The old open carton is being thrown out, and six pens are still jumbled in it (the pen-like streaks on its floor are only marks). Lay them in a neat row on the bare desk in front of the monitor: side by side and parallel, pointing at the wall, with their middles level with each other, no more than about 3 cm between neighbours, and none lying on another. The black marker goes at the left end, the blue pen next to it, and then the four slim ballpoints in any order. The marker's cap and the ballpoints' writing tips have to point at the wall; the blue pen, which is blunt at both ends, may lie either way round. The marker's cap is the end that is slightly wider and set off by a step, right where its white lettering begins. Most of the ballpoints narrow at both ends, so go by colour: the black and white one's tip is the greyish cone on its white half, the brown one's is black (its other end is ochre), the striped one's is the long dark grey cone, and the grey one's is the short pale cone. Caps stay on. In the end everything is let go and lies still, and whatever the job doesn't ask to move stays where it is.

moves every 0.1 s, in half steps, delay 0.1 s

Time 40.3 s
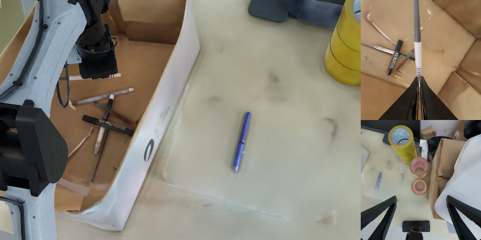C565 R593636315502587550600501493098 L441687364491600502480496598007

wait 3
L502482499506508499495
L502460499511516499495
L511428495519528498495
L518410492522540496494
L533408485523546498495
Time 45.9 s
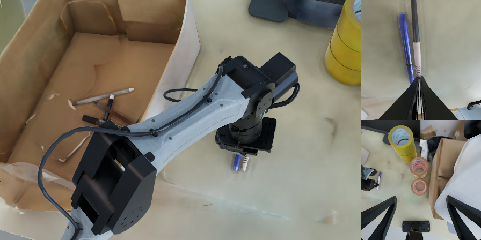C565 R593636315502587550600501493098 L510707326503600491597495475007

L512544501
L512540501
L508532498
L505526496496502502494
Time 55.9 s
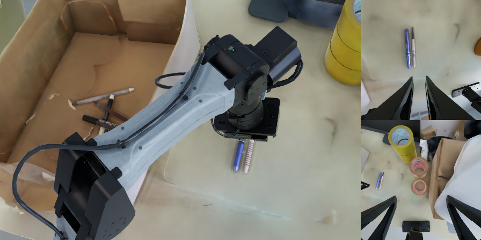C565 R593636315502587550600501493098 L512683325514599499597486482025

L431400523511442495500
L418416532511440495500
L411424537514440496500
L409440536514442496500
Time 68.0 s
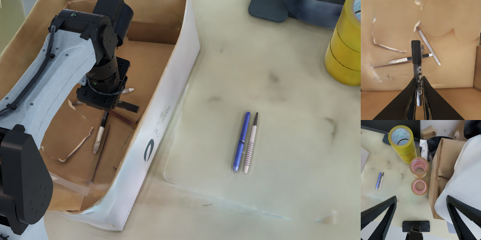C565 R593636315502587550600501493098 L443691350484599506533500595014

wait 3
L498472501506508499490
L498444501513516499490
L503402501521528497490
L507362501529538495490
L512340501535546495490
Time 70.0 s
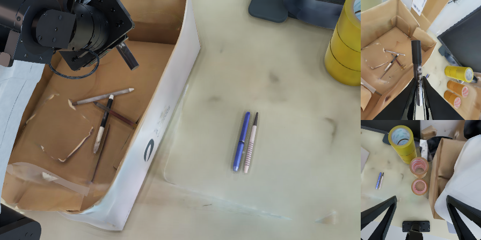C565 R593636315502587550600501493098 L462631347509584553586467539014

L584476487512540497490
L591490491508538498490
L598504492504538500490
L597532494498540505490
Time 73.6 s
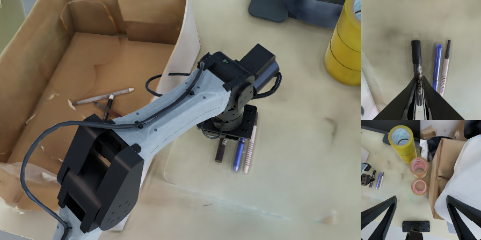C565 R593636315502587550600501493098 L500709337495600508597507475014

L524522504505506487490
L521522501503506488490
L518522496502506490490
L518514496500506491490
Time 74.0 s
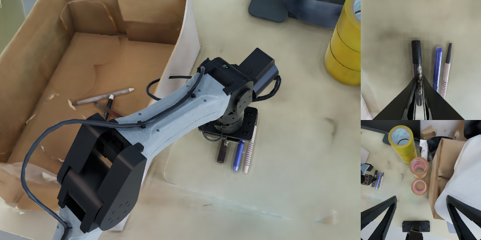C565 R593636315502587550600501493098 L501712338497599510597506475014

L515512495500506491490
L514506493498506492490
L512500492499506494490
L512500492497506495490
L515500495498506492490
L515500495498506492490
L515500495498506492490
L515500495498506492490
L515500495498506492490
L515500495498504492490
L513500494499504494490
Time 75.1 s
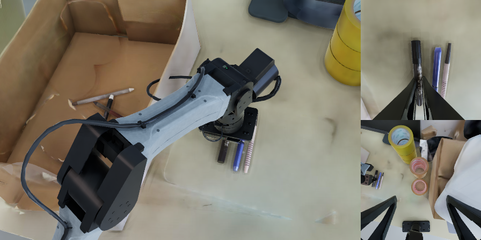C565 R593636315502587550600501493098 L501712338498599510596505474014

L511500495
L508500494
L506500495
L506500495
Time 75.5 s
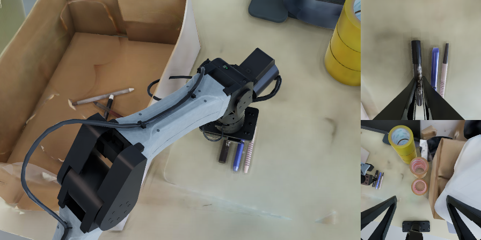C565 R593636315502587550600501493098 L502712338499600510596504473013

L505500496
L505500496
L505500496
L505500496
L505500496
L505500496
L502500495
L500500496
L500500496
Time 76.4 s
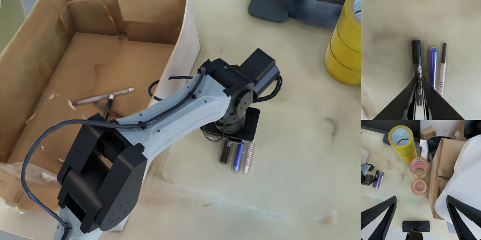C565 R593636315502587550600501493098 L503712338500600509596503473013

hold
hold
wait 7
L498500501500498500514
L498500501500498500509
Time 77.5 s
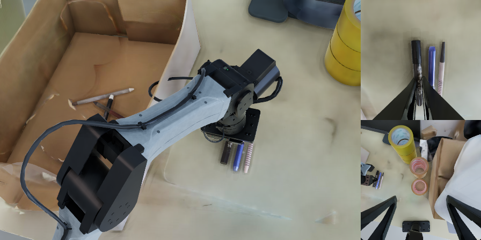C565 R593636315502587550600501493098 L503712337500600509596502472014

L498500501500498500507
L500496504
L499496507
L499496507
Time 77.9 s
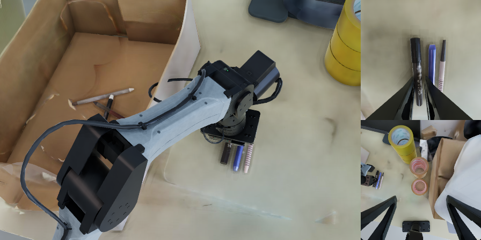C565 R593636315502587550600501493098 L503712337500600508596502472022

L501496506
L499496507
L499496507
L501468506505500497500
L501442506508500494500
L499396507511490490500
L494358507514480487500
L486338507513468485500
L480332509513460485500
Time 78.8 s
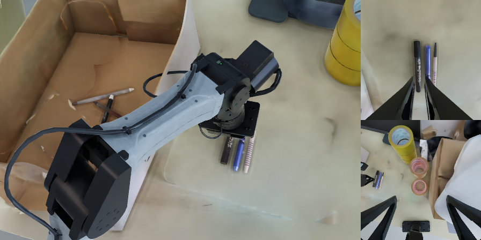C565 R593636315502587550600501493098 L504700337505599513597498476022

L463338511509454487500
L448350511508450489500
L425360513507446490500
L407366517507442490500
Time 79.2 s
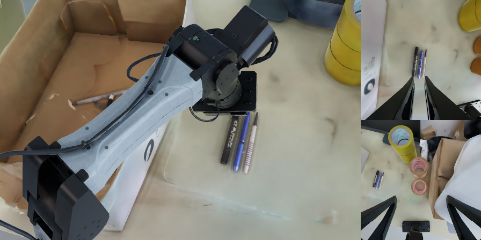C565 R593636315502587550600501493098 L503676338513597521599488493022

L387376522509440491500
L377386525511440490500
L376414523512446497500
L382434526511450499500
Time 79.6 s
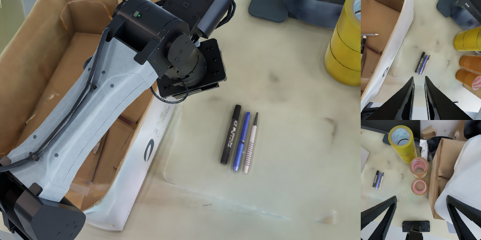C565 R593636315502587550600501493098 L489659341514595527596481519022

L399456525508458503500
L400476527507460506500
L396486527506460508500
L403490523506462508500
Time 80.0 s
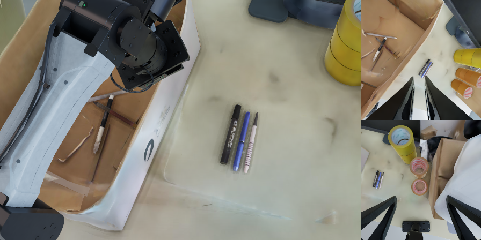C565 R593636315502587550600501493098 L476653344510594531591478536022

L402498526504462509500
L401508529502460510500
L413512527502464510500
L415524526499464512500
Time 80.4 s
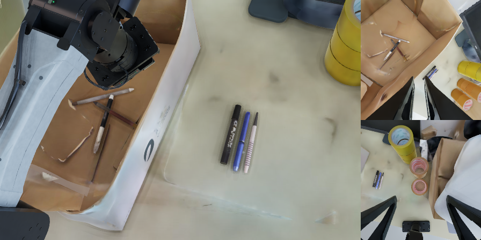C565 R593636315502587550600501493098 L463654346503595530584481551022

L418532527497464512500
L429528527499468512500
L434542529497468512500
L441560530493470512500
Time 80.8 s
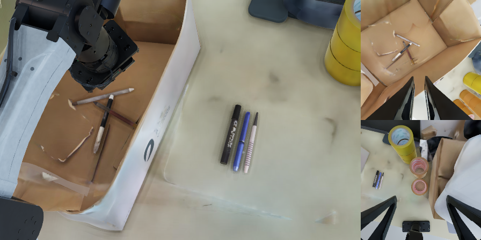C565 R593636315502587550600501493098 L454659347497597525576486563022

L446570530489470514500
L446584532487468515500
L450598530485466516500
L449606524483464515500
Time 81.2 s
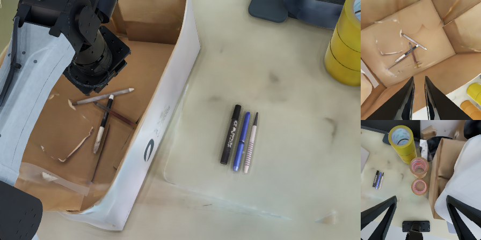C565 R593636315502587550600501493098 L448668348492598519568492573022

L454604524485466516500
L459596521487468515500
L466586518489472514500
L470574516492474515500
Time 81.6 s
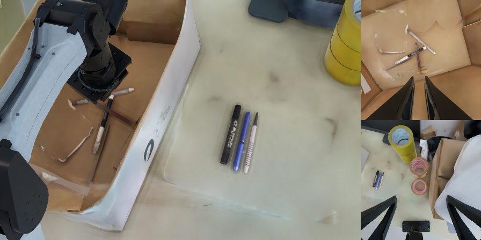C565 R593636315502587550600501493098 L445681349488599509558500581022

L469564514492478515500
L468548513493482514500
L472544511495488513500
L475542507497492512500
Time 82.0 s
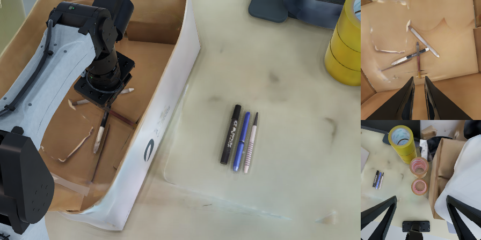C565 R593636315502587550600501493098 L445687350486599505553503585022

L477544507498494514500
L478540506498494514500
L486526504495498509500
L491514500494500505500
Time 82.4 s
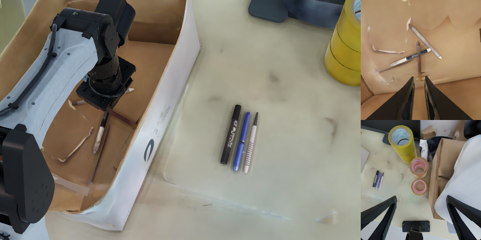C565 R593636315502587550600501493098 L445691350485599505552504586022

L489512501494500505500
L489512501494500505500
L489512501494500505500
L489512501494500505500
L489512501494500505500
L489512501494500505500
L491512500494500505500
L493508499494500505500
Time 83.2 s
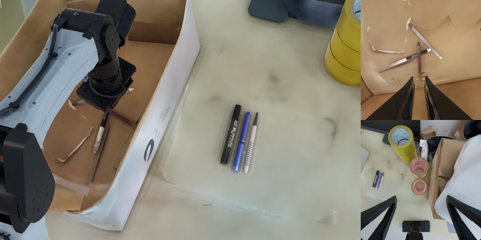C565 R593636315502587550600501493098 L445692350485599504552505585022

L493502499
L493496499
L493496499
L493496499
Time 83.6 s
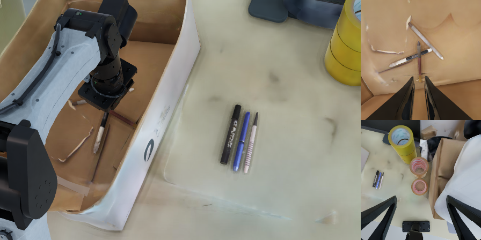C565 R593636315502587550600501493098 L445693350485599502552506585022

L493496499
L493496499
L493498499
L493498499
L493498499
L494498501
L485528505503500505509
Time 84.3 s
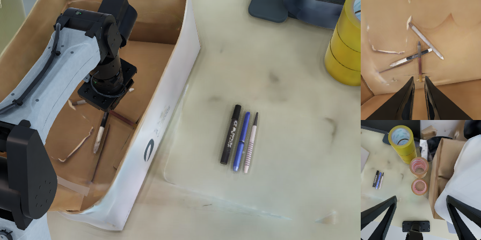C565 R593636315502587550600501493098 L445692350485599502552506585022

L476556511505498506509
L469576514508496507505
L467566520512496507500
L476556524514498507500
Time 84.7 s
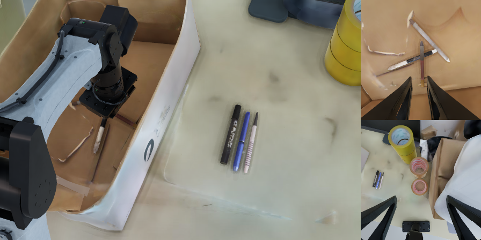C565 R593636315502587550600501493098 L443699348484599501551508585031

L484550523515498504500
L488546517513500505500
L490542511511500504500
L492534511509500505500
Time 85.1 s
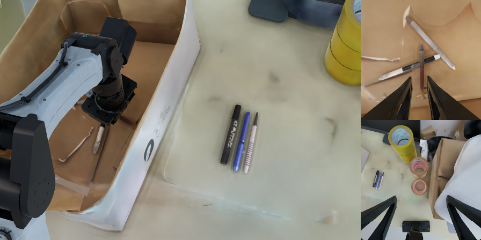C565 R593636315502587550600501493098 L442706349483599504551505586031

L495528509509500505500
L496528506507500506500
L501520502505500502500
L505512502502500499500
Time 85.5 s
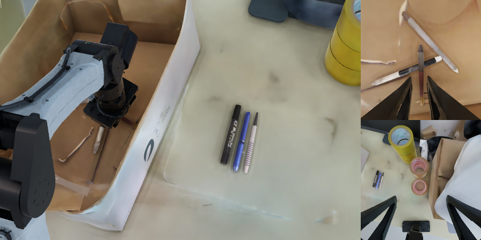C565 R593636315502587550600501493098 L442709350484598506551503586031

L509508500501500497500
L509508500
L509508500
L509508500
L507508501
L507508501
L507508501
L504506500
L504506500
L504506500
L504508500
L504506500
L504508500
L504506500
L503506501
L503506501
L503506501
L503504501501500497470
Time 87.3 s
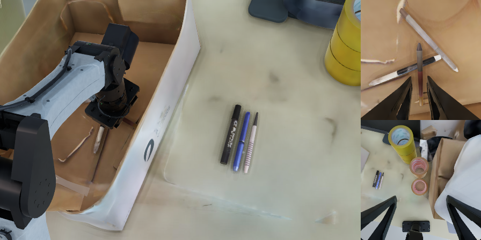C565 R593636315502587550600501493098 L443709350484599507552502586031

L500500500501500497470
L500500500500500500488
L500500500500500500494
L498500501500500500494
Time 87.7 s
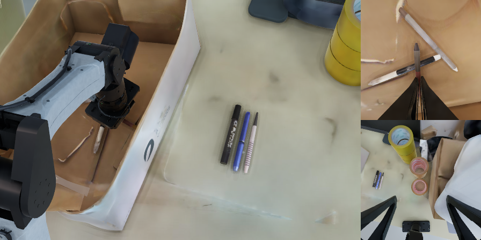C565 R593636315502587550600501493098 L443709350485599507552502586007

L500500500500500500494
L501480506
L501462513
L504440518
L505426515496500500494
L502426508492500502494
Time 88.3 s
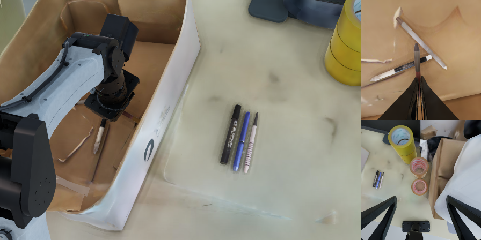C565 R593636315502587550600501493098 L444704354486599510552499586007

L501432502487500501494
L497450495488500503494
L496464491488500503494
L493478486491500504494
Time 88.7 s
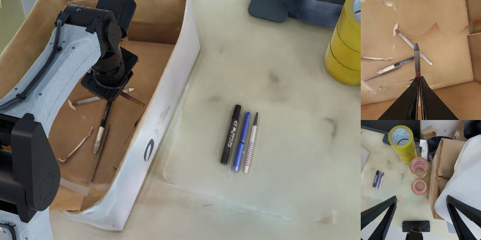C565 R593636315502587550600501493098 L445693358486599510552498586007

L493482486493500503494
L494488487
L494488492
L496488495
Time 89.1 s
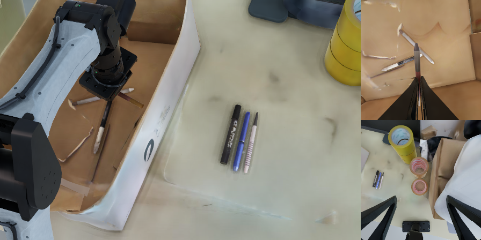C565 R593636315502587550600501493098 L445692357486599507552501586007

L496488497
L496488497
L496488497
L496488497
L496488497
L496488497
L496488497
L496488497
L496492497
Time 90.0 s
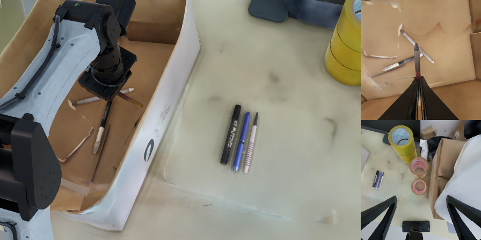C565 R593636315502587550600501493098 L445691356485599507552501586007

L496496497
L496496497
L497496499
L497496499
L497496499
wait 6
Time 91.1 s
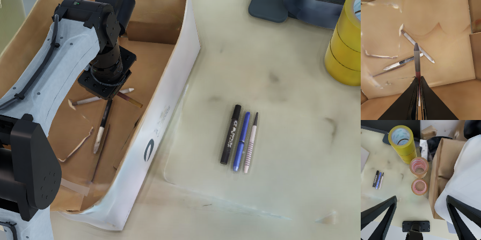C565 R593636315502587550600501493098 L445691356485599507552502586007

hold
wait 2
L499470503508506498494
L501444502512512497494
L505400502522522496494
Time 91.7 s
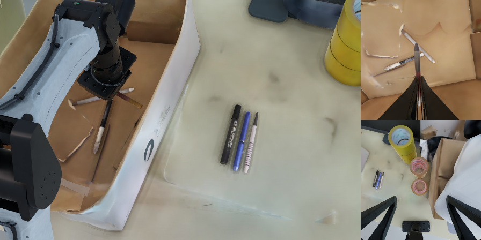C565 R593636315502587550600501493098 L445691356485599506553502585007

L510358502532530494494
L516328497539538493494
L523320493540542492494
L533334487537544494494
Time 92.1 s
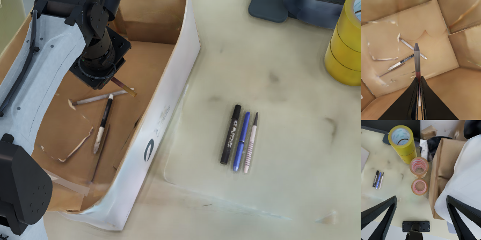C565 R593636315502587550600501493098 L446673357489597521563490577007

L541352483533544495494
L552364478531546496494
L559366475533546495494
L570368470534546493494
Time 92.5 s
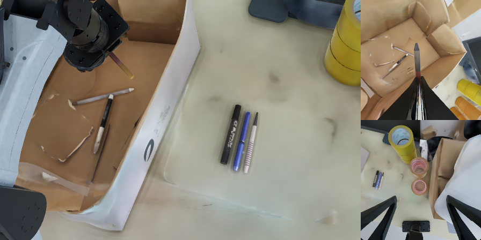C565 R593636315502587550600501493098 L452652356496592538577479560007

L578370468537546489494
L591380464536546488494
L603390461534548488494
L604412462527544487494
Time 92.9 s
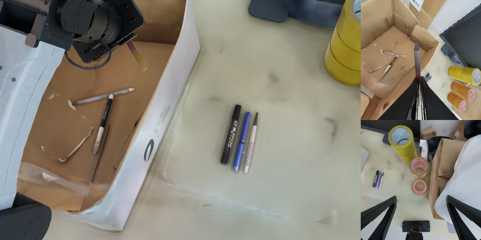C565 R593636315502587550600501493098 L464636352507586551588471537007

L599434467523540487494
L594460474515534491494
L594488478510532493494
L600498482508532494494
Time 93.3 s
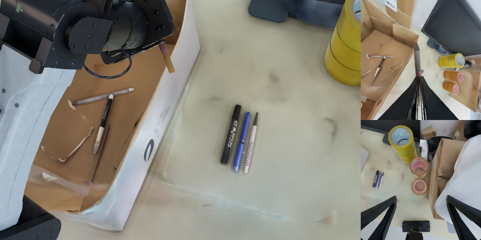C565 R593636315502587550600501493098 L479628346520581555592466516007

L601512486505532496494
L602528492501530497494
L599538495498530501494
L597536494500528500494
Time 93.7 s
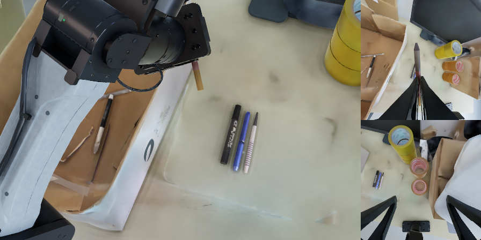C565 R593636315502587550600501493098 L491632340525583550595470503007

L571518500503522496494
L563524497501520497494
L564534499498522501494
L572554497495524504494
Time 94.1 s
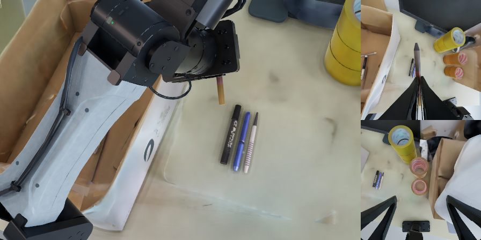C565 R593636315502587550600501493098 L499638338526586544596474494007

L565546498496522502494
L558552497495522504494
L552556498495522504494
L557578495493524508494
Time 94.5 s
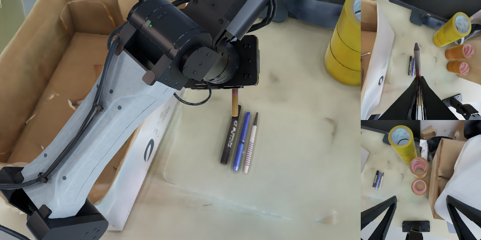C565 R593636315502587550600501493098 L506646336524589539597480486007

L553568500494520505494
L554572503495518503494
L554572506496518502494
L557584504495518504494
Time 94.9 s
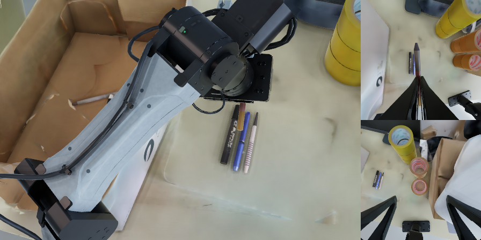C565 R593636315502587550600501493098 L509656335519593532597487479007

L554570506496516502494
L551578505494512501494
L545582506491506500494
L544594504488502503494
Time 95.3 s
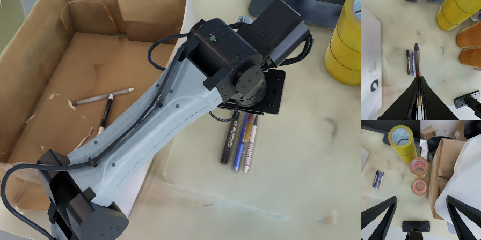C565 R593636315502587550600501493098 L513667334515595527596492474007

L543580502489502501494
L539586499489500501494
L536586501489498501494
L532596503488496503494
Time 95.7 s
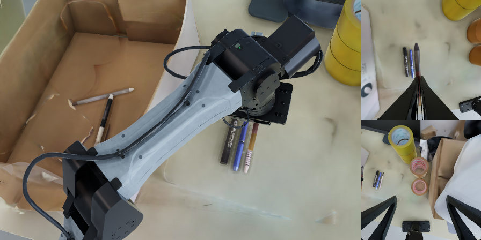C565 R593636315502587550600501493098 L516678334509597522596497473007

L529586502490496502494
L525590497487498506494
L520588495486498507494
L517590494486496507494
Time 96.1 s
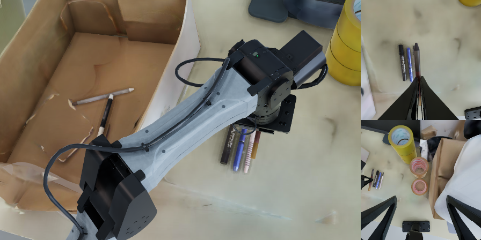C565 R593636315502587550600501493098 L517690334503599516596502473007

L520588500490496502494
L523574502496496495494
L525562506500496491494
L524564504499498489494
